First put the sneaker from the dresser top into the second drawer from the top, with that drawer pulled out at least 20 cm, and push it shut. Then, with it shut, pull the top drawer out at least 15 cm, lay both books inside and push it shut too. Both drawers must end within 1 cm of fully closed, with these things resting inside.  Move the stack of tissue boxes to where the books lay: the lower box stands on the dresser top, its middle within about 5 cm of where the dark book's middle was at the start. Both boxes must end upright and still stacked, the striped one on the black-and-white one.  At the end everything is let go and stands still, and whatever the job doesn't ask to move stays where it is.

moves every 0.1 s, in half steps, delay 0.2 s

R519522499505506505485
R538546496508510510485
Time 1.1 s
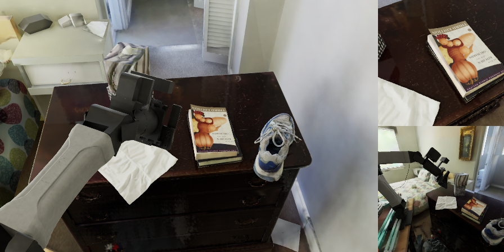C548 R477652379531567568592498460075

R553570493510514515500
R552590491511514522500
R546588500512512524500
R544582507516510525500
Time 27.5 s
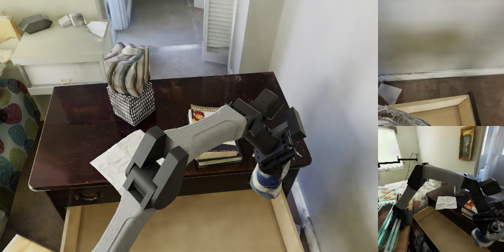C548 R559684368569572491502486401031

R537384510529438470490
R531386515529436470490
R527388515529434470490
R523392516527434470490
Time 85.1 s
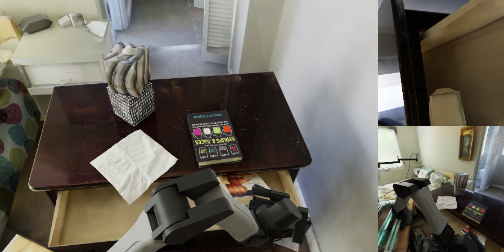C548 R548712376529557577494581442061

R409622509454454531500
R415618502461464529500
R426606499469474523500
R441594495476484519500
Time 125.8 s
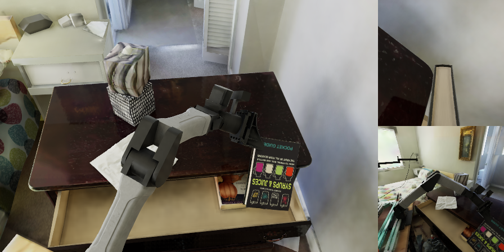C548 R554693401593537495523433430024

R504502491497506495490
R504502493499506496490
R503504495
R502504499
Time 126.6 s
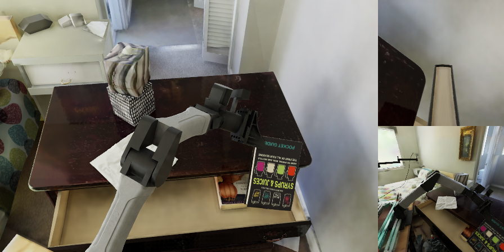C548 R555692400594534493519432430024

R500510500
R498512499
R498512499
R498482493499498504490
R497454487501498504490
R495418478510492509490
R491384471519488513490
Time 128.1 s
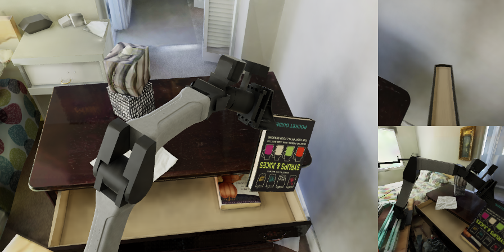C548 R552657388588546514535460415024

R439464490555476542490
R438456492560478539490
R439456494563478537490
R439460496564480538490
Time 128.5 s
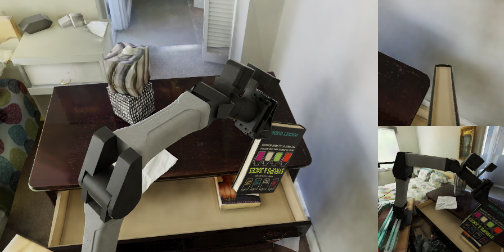C548 R546656382577558527545481413024

R438470500564480538490
R437476504564478540490
R438480508566478538490
R441474513571478537490
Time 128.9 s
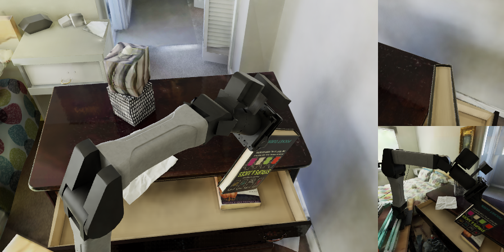C548 R540657373566563541546509412024

R442472516573480536490
R443466520576480535490
R443464520576478535490
R443466520575476536490
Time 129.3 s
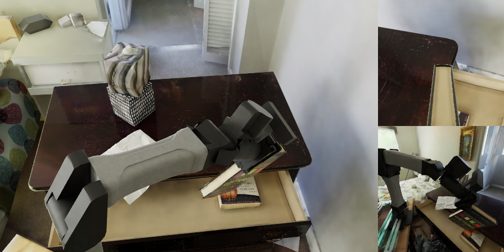C548 R535663367556565551542531415024

R439472519575474538490
R438476517572472542490
R432484513569466545490
R429488510566464547490
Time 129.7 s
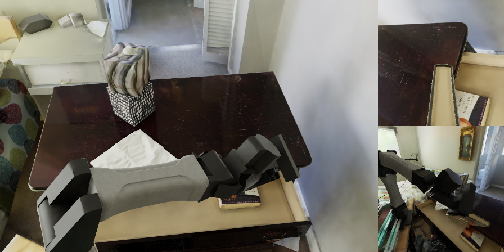C548 R531670362545561566535556425024

R428500506561458551490
R427518503555456556490
R434510514547460550490
R428522508541458554490
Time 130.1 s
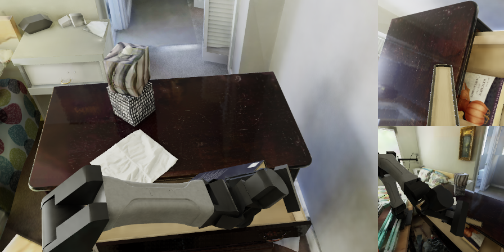C548 R528674357531555578531571437024

R419528499542456559490
R423514502540460558490
R426510497540464560490
R432492500541466556490
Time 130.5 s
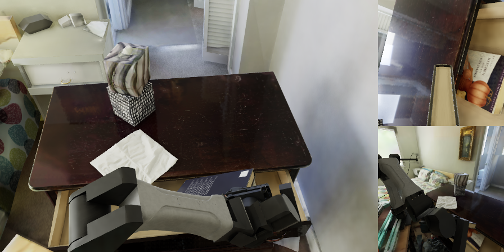C548 R524685354516556581529576442024

R435482503545470557490
R440470509544478553490
R435466510543484557490
R439458513543486557490
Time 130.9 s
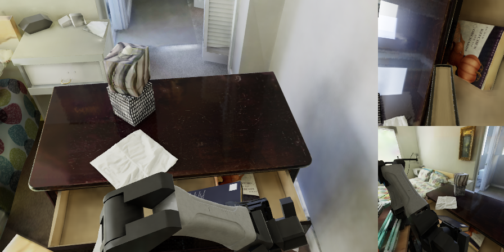C548 R521694350499557582530579446024

R446456515544490559490
R449454513542494559490
R449450513540500558490
R450446516540502560490
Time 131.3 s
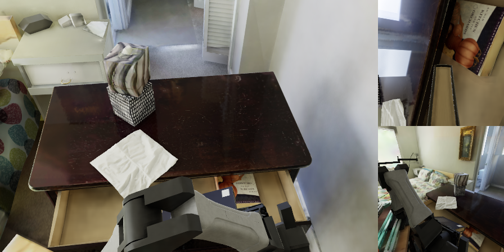C548 R519697349491556583531580449024

R454444519540504560490
R459446520539506562490
R461442523538508560490
R462436525538512560490
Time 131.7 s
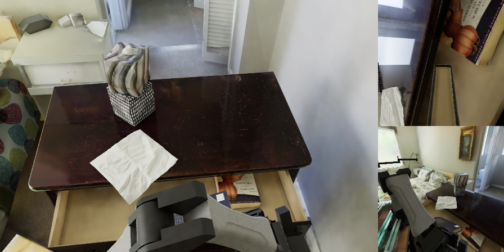C548 R517701347483554582532582452024

R464428528537516557490
R468426529537518557490
R470426529537518557490
R470428529535518557490
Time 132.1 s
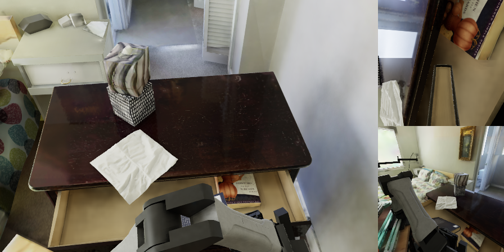C548 R516701346481553582531583454024

R470430527533518554490
R472432526530516549490
R475434524528514543490
R479440523526512536490
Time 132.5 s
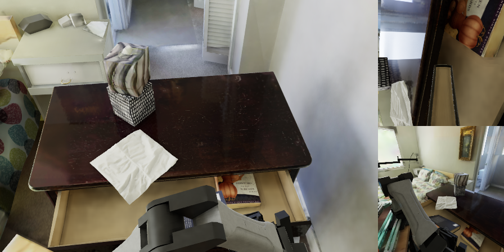C548 R514699347478548585521588456024

R484448521524510527490
R489458518520508520490
R494468513517506513490
R497478510513504506490
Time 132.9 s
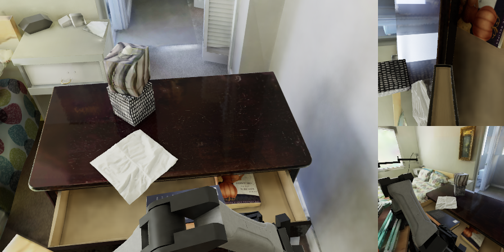C548 R512694349477540589509592461024

R500486506510502503490
R501492504
hold
hold
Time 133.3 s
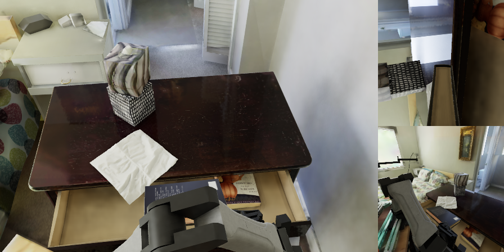C548 R512691350477535591505593465024

hold
R500504500
R500504500
R504524507491498496490
R506544516485498496490
R509564521477500494490
R508580525470498494490
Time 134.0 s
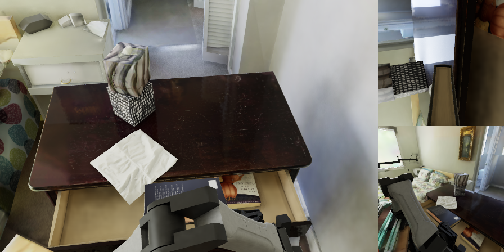C548 R513692351478536591505593465024

R501590527466498495490
R503592528466500495490
R499590529470502494490
R498588531472504495490
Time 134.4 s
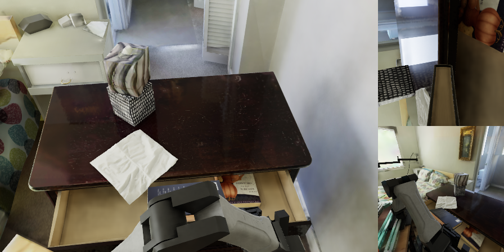C548 R513700355477544587507590456024

R497582534477504494490
R500576539479504492490
R503566544484502490490
R506558549489504489490
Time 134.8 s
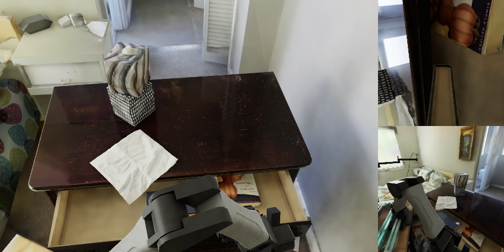C548 R510711361475552582505585448024

R507548552492504490490
R507544553494504490490
R511532538496504491490
R511530536497504489490
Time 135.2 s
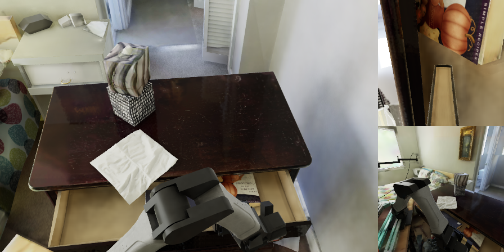C548 R509717368474554580505584446024

R512526534497506489490
R511526536499504489490
R509524529497504489490
R508522525499504489490
